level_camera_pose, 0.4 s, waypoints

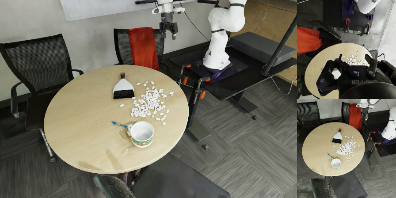R 146 474 1079, 19 97 -16, 58 -24 -78, 88. Camera 776, 1 69 72, 100 -1 0
R536619520519597484558476422088

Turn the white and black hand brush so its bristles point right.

R499634513510599491591487461088
